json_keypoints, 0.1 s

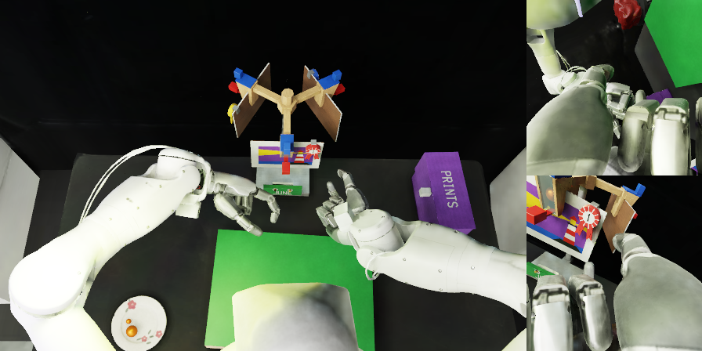R 523 -102 263, 92 39 2, 11 -32 94, 43, tips -51 -72 200, -46 -121 200, -22 -77 99, -1 -79 92, 17 -86 81. L 411 56 263, -72 -53 -44, 69 -50 -52, 47, tips -50 70 198, -49 127 199, -20 76 100, 0 77 94, 19 84 83. Camera 49 44 1232, 45 1 -90, 2 -100 -1
{"right": {"points": [412.6, -149.1, 260.6, 519.4, -92.0, 233.7, 526.4, -111.9, 293.0], "thumb": [-51.0, -71.5, 199.9], "index": [-46.2, -121.3, 199.7], "middle": [-21.6, -77.0, 99.5], "ring": [-1.2, -79.3, 92.0], "little": [16.6, -85.6, 80.6]}, "left": {"points": [497.4, 119.9, 315.8, 433.8, 39.0, 245.4, 387.4, 73.0, 280.6], "thumb": [-50.4, 70.4, 198.3], "index": [-48.5, 127.1, 199.1], "middle": [-20.3, 75.8, 100.0], "ring": [-0.1, 77.5, 93.9], "little": [18.8, 84.4, 83.1]}}

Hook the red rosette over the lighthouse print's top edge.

{"right": {"points": [410.0, -202.5, 264.1, 511.9, -146.2, 220.2, 520.6, -149.5, 284.7], "thumb": [-50.8, -71.9, 199.8], "index": [-46.1, -121.0, 199.6]}, "left": {"points": [497.6, 119.8, 315.7, 434.6, 38.4, 244.8, 386.7, 73.5, 281.2], "thumb": [-50.0, 71.2, 198.2], "middle": [-20.4, 76.0, 99.9], "ring": [-0.1, 77.5, 93.8], "little": [18.7, 84.5, 83.0]}}
